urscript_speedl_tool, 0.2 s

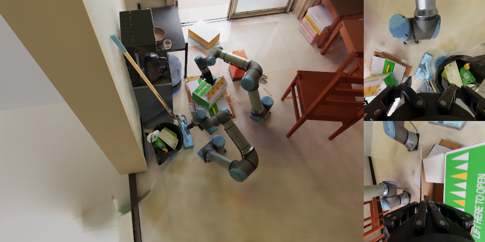R 304 2035 1409, 49 77 -42, -61 64 47, 0. L 98 1872 919, -12 98 18, -80 1 -60, 87. Camera 2271, 0 89 46, 100 0 0

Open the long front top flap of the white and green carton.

speedl(in_tool([-0.001, -0.173, 0.050, 0.00, 0.00, 0.00]), a=5) # right
rq_move(255) # right
speedl(in_tool([0.013, 0.162, 0.002, -0.02, -0.10, -0.24]), a=5) # left
rq_move(0) # left
